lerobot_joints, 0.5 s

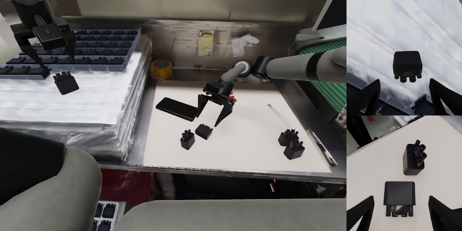R joints 59 170 60 -80 84 -43 -89, 458 -59 63, -57 45 -68, 62 79 0, 66. L joints 7 132 31 -100 37 -51 -85, 469 348 265, 0 2 -100, -64 77 2, 62. Torso joints 544. Base. Camera 62 59 480, 70 -1 -71, -1 -100 0
{"right_j1.pos": 59.2, "right_j2.pos": 169.5, "right_j3.pos": 60.2, "right_j4.pos": -80.2, "right_j5.pos": 83.6, "right_j6.pos": -42.8, "right_j7.pos": -89.2, "right_grip.pos": 74, "left_j1.pos": 7.4, "left_j2.pos": 132.3, "left_j3.pos": 31.4, "left_j4.pos": -99.8, "left_j5.pos": 36.8, "left_j6.pos": -51.3, "left_j7.pos": -84.9, "left_grip.pos": 69, "t1.pos": 544.2, "forward.pos": 0.0, "left.pos": 0.0, "turn_left.pos": 0.0}

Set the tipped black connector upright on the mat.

{"right_j1.pos": 59.3, "right_j2.pos": 169.5, "right_j3.pos": 59.8, "right_j4.pos": -81.8, "right_j5.pos": 82.1, "right_j6.pos": -42.8, "right_j7.pos": -86.8, "right_grip.pos": 78, "left_j1.pos": 6.8, "left_j2.pos": 133.3, "left_j3.pos": 31.4, "left_j4.pos": -98.3, "left_j5.pos": 39.4, "left_j6.pos": -52.5, "left_j7.pos": -87.2, "left_grip.pos": 69, "t1.pos": 526.5, "forward.pos": 0.0, "left.pos": 0.0, "turn_left.pos": 0.0}
